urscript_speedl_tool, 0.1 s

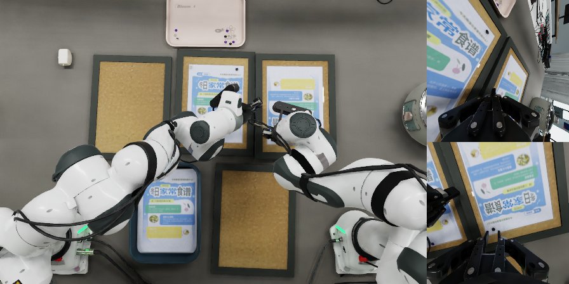R 233 1199 120, 0 100 0, 96 0 -27, 26. L 170 1210 248, 59 71 38, 60 -70 39, 0. Camera 1267, 0 100 9, 100 0 0

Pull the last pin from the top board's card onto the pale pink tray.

speedl(in_tool([0.000, 0.000, 0.000, 0.00, 0.00, 0.00]), a=5) # right
rq_move(181) # right
speedl(in_tool([0.000, 0.000, 0.000, 0.00, 0.00, 0.00]), a=5) # left
rq_move(255) # left
